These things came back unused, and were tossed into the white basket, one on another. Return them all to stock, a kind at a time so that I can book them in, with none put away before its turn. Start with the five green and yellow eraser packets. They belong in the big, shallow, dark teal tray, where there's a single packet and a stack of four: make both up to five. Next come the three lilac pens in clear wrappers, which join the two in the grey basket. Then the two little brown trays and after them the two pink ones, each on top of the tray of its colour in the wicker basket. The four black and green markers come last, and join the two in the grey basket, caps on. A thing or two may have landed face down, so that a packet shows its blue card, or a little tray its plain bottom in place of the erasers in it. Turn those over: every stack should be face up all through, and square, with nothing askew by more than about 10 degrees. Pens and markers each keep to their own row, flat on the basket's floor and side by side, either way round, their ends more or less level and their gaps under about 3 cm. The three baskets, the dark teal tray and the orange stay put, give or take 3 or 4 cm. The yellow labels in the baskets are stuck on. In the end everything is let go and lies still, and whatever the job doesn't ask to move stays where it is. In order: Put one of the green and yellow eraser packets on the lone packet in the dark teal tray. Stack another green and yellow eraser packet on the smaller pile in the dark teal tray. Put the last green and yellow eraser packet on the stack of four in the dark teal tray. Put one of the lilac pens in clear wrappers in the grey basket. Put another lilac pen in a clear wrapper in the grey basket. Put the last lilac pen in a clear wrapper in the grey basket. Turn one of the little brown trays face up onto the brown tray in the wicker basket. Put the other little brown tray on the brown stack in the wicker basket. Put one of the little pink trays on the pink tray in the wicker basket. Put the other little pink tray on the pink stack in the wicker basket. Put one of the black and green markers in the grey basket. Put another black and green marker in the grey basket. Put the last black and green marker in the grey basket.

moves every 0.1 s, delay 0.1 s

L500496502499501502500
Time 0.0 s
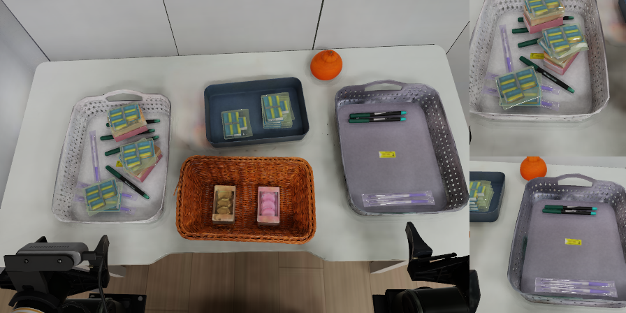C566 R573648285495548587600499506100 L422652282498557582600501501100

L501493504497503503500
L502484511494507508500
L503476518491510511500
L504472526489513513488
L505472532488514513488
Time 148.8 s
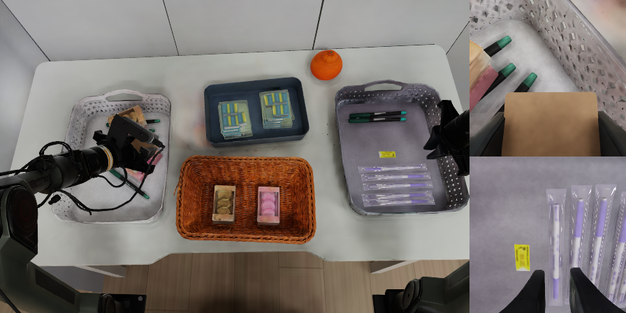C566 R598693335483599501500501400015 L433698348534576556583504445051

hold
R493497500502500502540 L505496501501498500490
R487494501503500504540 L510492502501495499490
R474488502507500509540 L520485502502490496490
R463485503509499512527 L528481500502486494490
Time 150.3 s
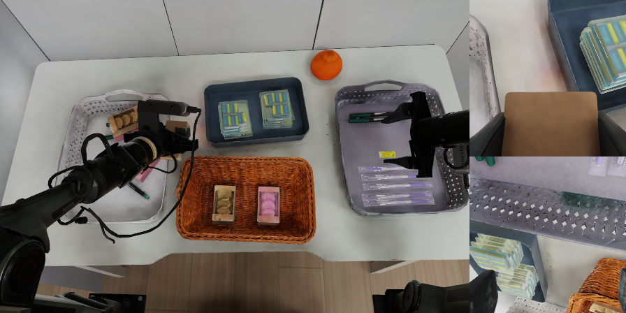C566 R568676336451583527497530405077 L457682349525571566597484481051

R456480505511498513500 L524494499492490488490
R456479504511498513500 L524496499491491488490
R456479504511497513500 L524499499490491488490
R456479504510497513500 L524503499489493489490
R457479504510497513500 L523505498488494489490
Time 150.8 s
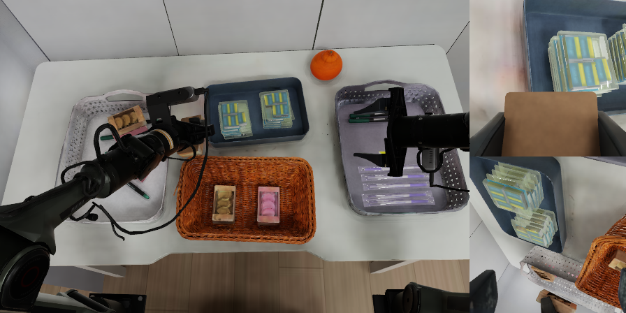C566 R552669337438570535494541409077 L466678349527573563595468496051

R457478504510497514500 L523505498489494490504
R470485503507498510500 L517505498492496493500
R470485503506498509500 L517505499491495493490
R466483502507498510500 L519505499490494491490
R465483502507497510500 L521505499489494490490
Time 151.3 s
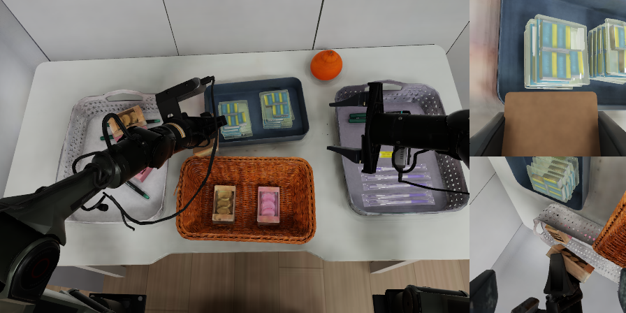C566 R536660338425554539491551414077 L474678349532577556589456509051

R471485502505498509500 L524504499487493487490
R478489502504499507500 L527504499485493486504
R486494501502500505500 L530503498484493484500
R492498501 L531503497484493484490
R496501501 L531503497483493483490
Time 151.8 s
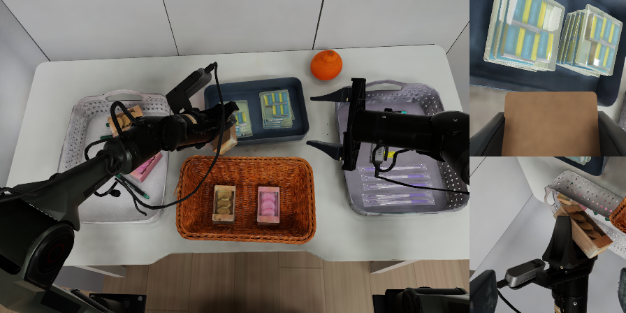C566 R527655338420544540489555417077 L484678349542579546577443528051

R497502500 L530502497483494483490
R497502500 L530501497483495483490
R497502500 L529500498484495482504
R497501500 L527498499484495482500
R498502500 L526497500484495482490
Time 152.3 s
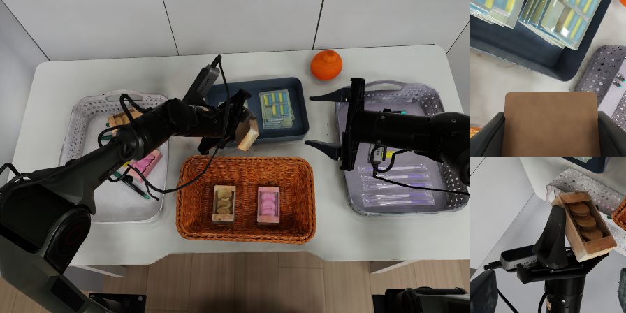C566 R527655338419543541488555418077 L496677348557575533558434548051

R499502500 L525496500484495482490
L525496499484495481490
L525496499484496481490
L526495500484496481504
L525495500485497481500
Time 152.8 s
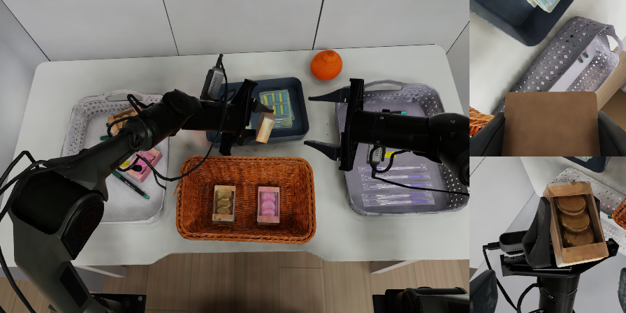C566 R526655338419542541487555418077 L507674349573564524536434566051

L522495500487498483490
L517496500489498486490
L514497500491498488490
L511498501493499490490
L510499501494499491504
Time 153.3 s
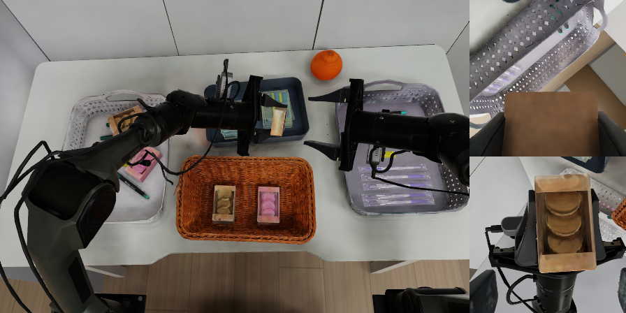C566 R526655338419543541487555418077 L514672349584551519519440577051

L510499500494500492500
L508499500495500493490
L508499500495500494490
L508499500496500494490
L506501499497500495490
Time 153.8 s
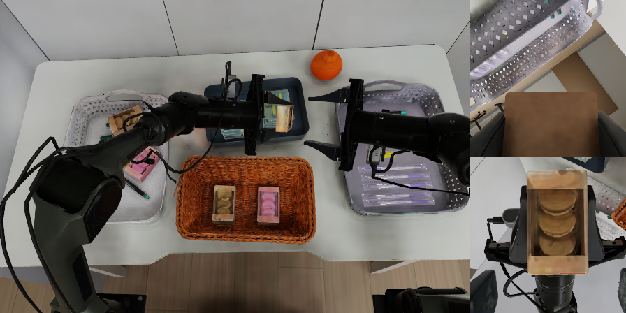C566 R526655338419543541487555418077 L518671349588545517513443581051

L504502499497500497504
L503502498
L503503497498501499490
L503503498
L503503497
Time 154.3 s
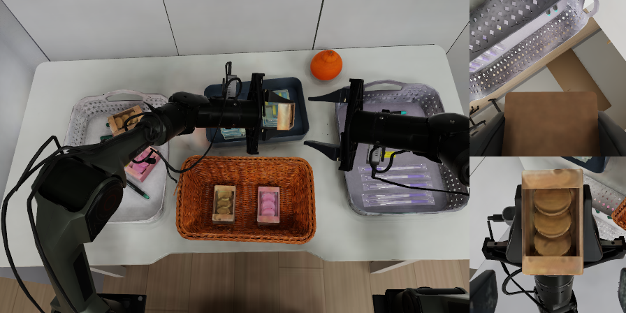C566 R526655338419543541487555418077 L518670349589543518511444582051

L502503498499501499504
L502501498
L501500499500501499490
hold
hold
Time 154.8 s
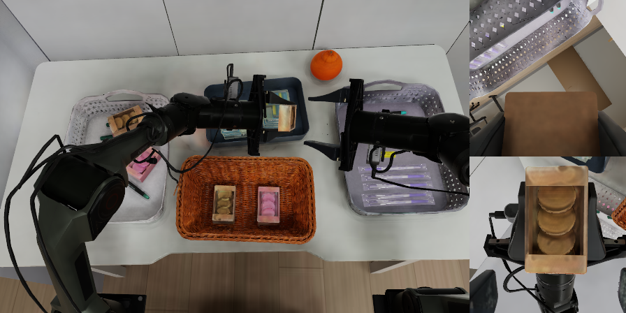C566 R526655338419543541487555418077 L519671349589542516511445583051

hold
L499500501500499500504
R498501501
R496502502 L499500501500500500490
R491504505
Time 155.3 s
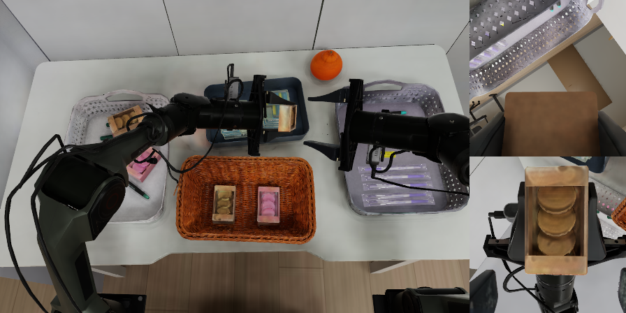C566 R526655338419543541488555417077 L519671349589542516511445583051

R487506507
R485507509 L499501501500500500504
R485505510
R488503510501500500500 L499501500500500501490
R490501509
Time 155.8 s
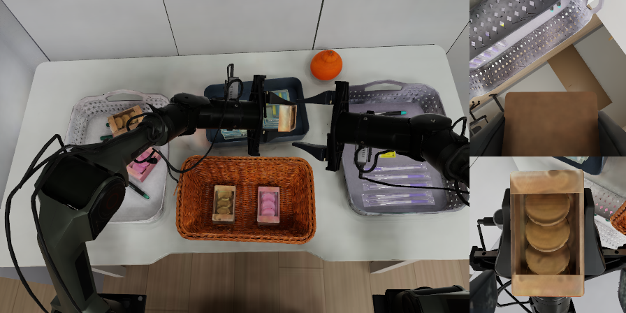C566 R520659340419544540488554416077 L519671349589542516511445583051

R492500508
R492499507
R492499507 L500499501500499500504
R494498506
R495498506 L500500501500500500490
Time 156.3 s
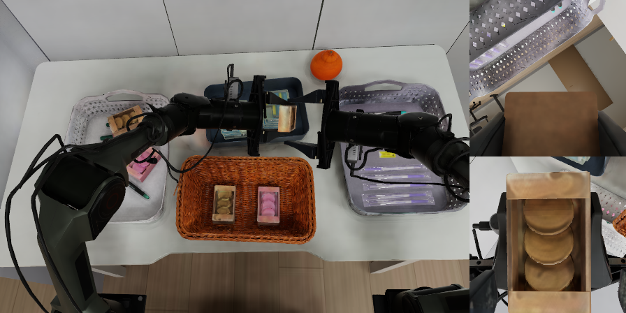C566 R517661342419544539488553416077 L519671349589542516511445583051

R495499506
R496498505
R498497504 L500500500500500500504
R499495503
R499495503 L500500500500500500490
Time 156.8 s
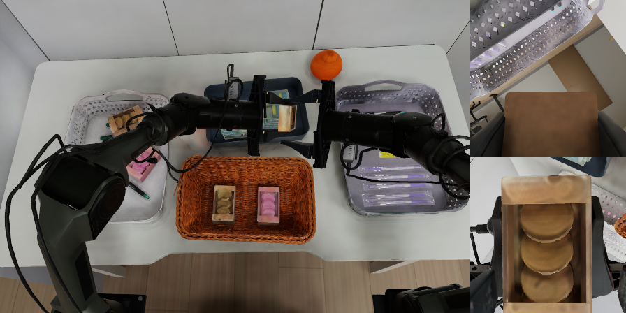C566 R516662342419544539488553416077 L519671349589542516511445583051

R499495503
R499495503
R500496503
R500498502 L500500500500500500504
R500499501500500501466
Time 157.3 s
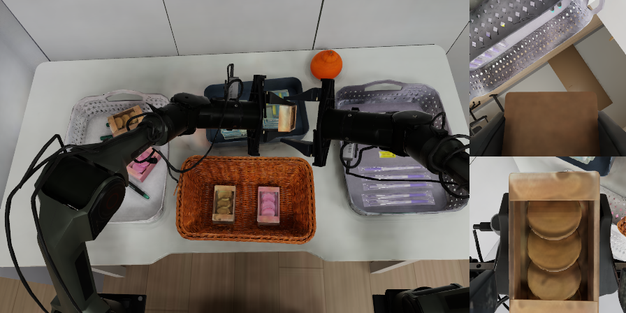C566 R515661343419543540488554417077 L519671349589542516511445583051

R500500500500500501466 L500500500500500500490
R500500500500500500480
R500500499500499500492
R500500500500499500492 L500500500500500500504
R500500500500499500493
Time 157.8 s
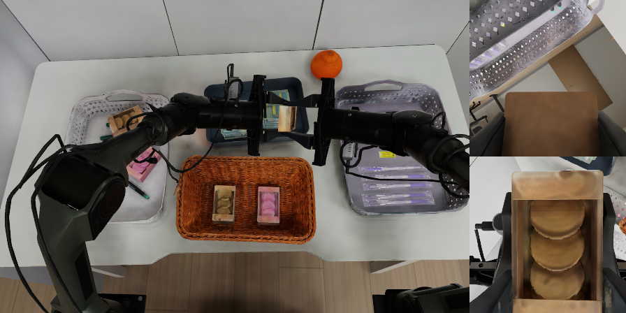C566 R515661343419543540488555417051 L519671349589542516511445583051

L500500500500500500490
hold
hold
L500500500500500500504
hold
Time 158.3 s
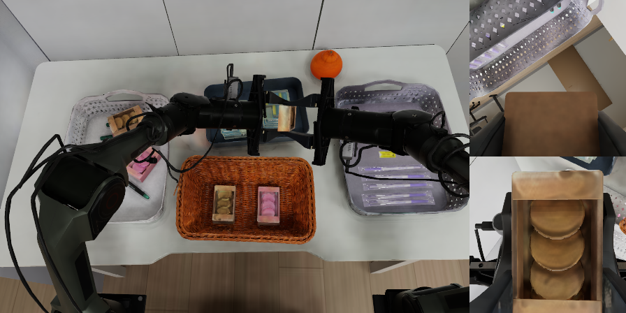C566 R515661343419543540488555417051 L519671349589542516511445583051

L500500500500500500490
hold
hold
L500500499501500500521
L500500500501500500521
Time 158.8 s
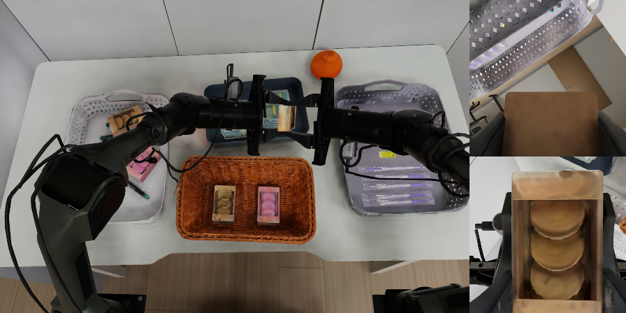C566 R515661343419543540488554417051 L519671349589542516511445583051

L500500500501500500514
hold
hold
hold
hold
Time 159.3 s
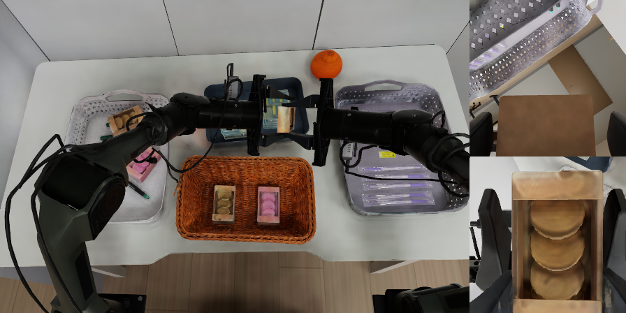C566 R515661343418543539489554417051 L519671349589542516511445582071

R502500500 L496499499
R504499498500500499490 L492497498
R499498492500495496490 L479496499498499501500
R495496487501490494490 L468494500497499502500
R488492483502487492490 L460498502494498505500
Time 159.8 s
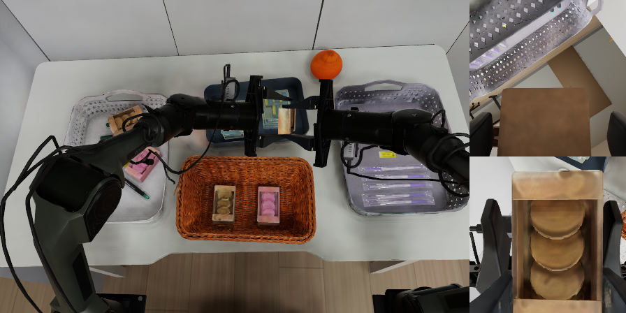C566 R515662342419544538491555417050 L517671348589542516511445583071

R483489481503485492490 L456504504492497507500
R481489481503486492490 L459507504491497507500
R482491481504487492490 L459509504490496508500
R482492482504487492490 L459511505490496509500
R482492482504487491490 L458511506489495509500
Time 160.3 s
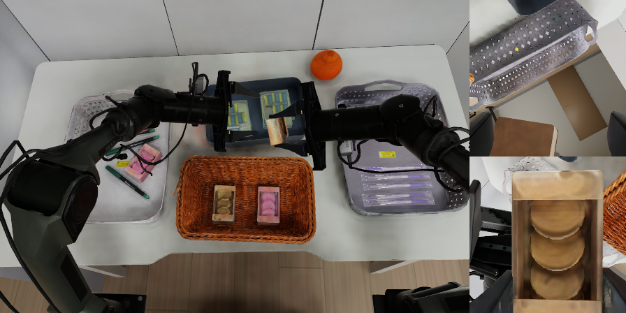C566 R509660335419554523515557419050 L499672351584551517509455589071

R482492482504487491490 L456511507489494510500
R482494482504488490490 L456509508490493510500
R483495482504488491490 L457508509491493510500
R483496483505488490490 L457509509491493511500
R483497483505488490490 L456509509490492512500
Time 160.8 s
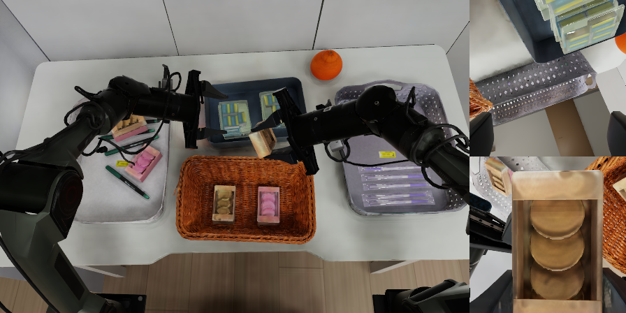C566 R502658328423563511537558427050 L481676354575564517506469595071

R483498484505489490490 L458509508491492511500
R483501484505490489490 L457510508491492511500
R483504484505490488490 L456511509491491512500
R485505486505491489490 L460510508491492511500
R486508488505491488490 L459513508491490512500
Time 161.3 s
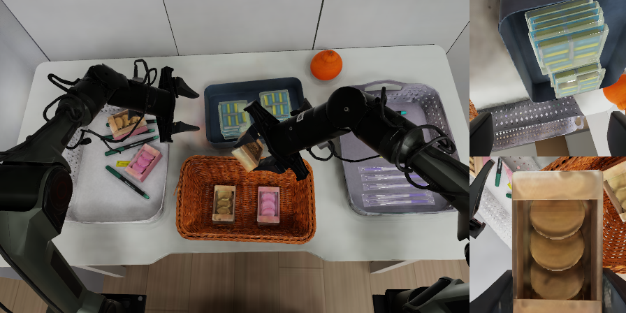C566 R494658321432573505557556440050 L465679358563576517499479598071

R486512488505491487490 L457515508490490513500
R488512490505492488490 L462514507491491512500
R490516491505493486490 L460514507491490512500
R490520493506493485490 L457514508491488513500
R492518494506495487490 L462513507492489511500
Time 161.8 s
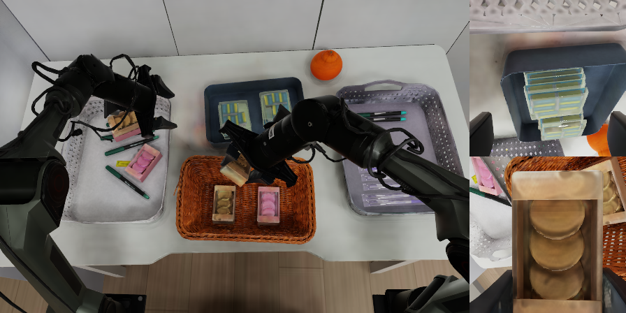C566 R489664316446584501573548452050 L450682361548586515490489599071

R493521495506494486490 L460513507493488512500
R493523495507494485490 L458514507492488514500
R493519496506495487490 L464512506493490512500
R493521496508495486490 L461512506493488512500
R493524496509495485490 L458513507494487513500
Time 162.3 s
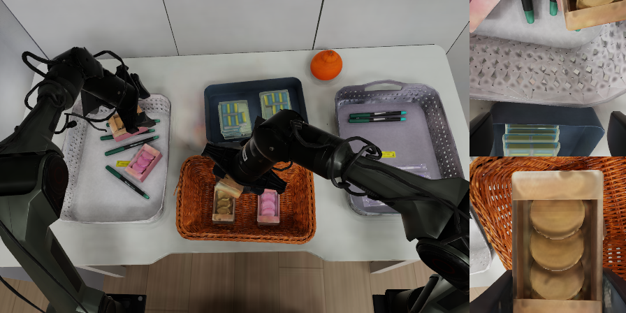C566 R487673313464593503586535463050 L436686364532594514477494597071

R494519497508496488490 L464511506495489512500
R493522497509495487490 L462511506495488513500
R492524496511493486490 L459511507494487514500
R490528495514492484490 L463510506495488512500
R491529494515491484490 L470509504496490510500
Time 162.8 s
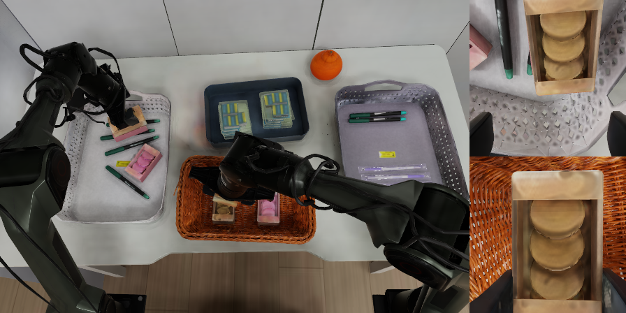C566 R484684310482598512595520475050 L423689367515598511464495593071

R491529495516491485490 L481507501497494506500
R490527497516491486490 L488505500498496503500
R492517499512494491490 L492503499499498502500
R494515501509496495490 L493503499
R496514501506498497490 L494503499
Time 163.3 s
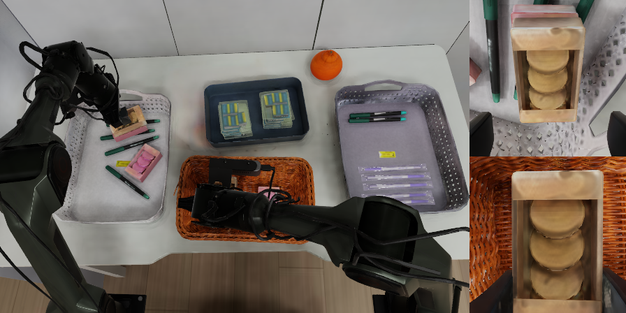C566 R481696307499596529599504489050 L418690368509599510459494591071

R496516501506498498490 L494503499
R496512500504498499490 L495503499
R496511500503499500490 L497502500
R498510500 L499502500
R498510500
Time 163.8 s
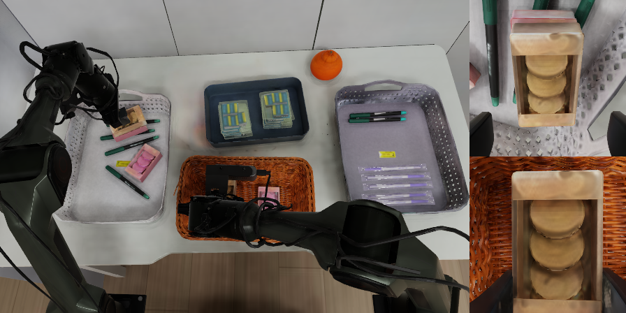C566 R481701308502594533600501491050 L417691368508599510458494591071

R498510499
R498510499
R498509499
R499509499
R499506499
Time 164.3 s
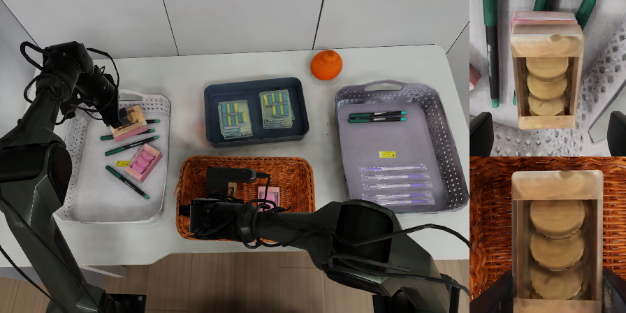C566 R480704308502594533600501491050 L417691368508599509458494591071

R499504499
R500504499
R500504499
R501504499
R501503498
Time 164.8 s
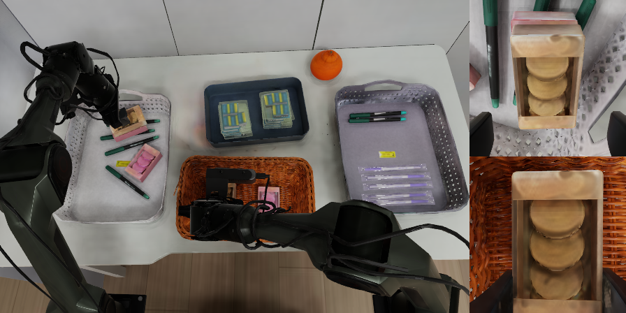C566 R480704308501594535600502491050 L417691368508599509458495591071

R501503498
R501503499
R501503499499499499515 L500503500499500500500
R501503498499499499515 L500506501
R501500499499500500510 L500514501497500500500
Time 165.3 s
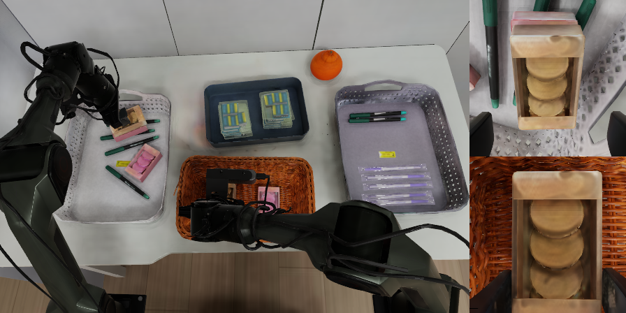C566 R480705308501594535600502491059 L417691368508599509458495591071

R499493500 L501520501496500501500
R499484500 L501523501496500501500
R500476500500500501500 L501524501496500501500
R512470501499497499500 L501521502
R522467502497495498500 L501518502
